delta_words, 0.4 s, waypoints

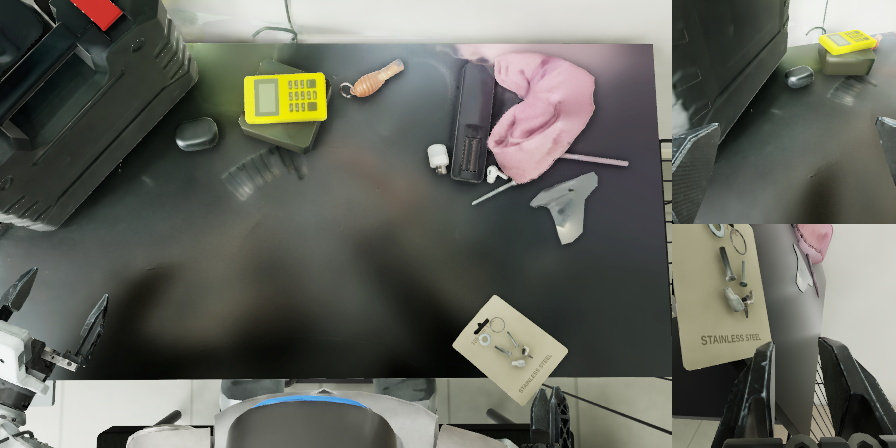R 277 828 -116, 11 28 95, 36 -91 23, 23. L -293 728 14, 35 28 90, 94 -4 -35, 82. Camera 881, 1 99 12, 100 -1 0

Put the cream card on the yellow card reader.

R left 15 down 42 near 42 tipaway 7 ccw 14 tipright 18 open 1 L right 0
